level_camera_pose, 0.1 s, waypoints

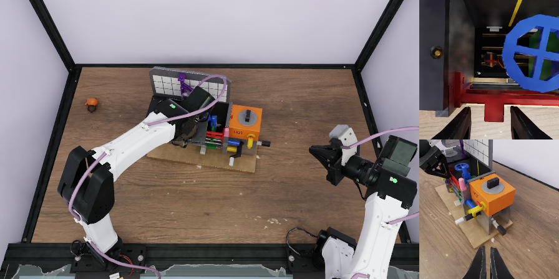R 273 713 395, -63 39 67, 72 -2 69, 2. L -51 824 516, 6 90 43, 99 0 -13, 32. Camera 979, 1 86 51, 100 -1 0
R568678349437539567572498569002 L487706379506590543599500487032

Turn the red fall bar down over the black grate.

R567678348434537565570499571002 L488707379507590542599500484032
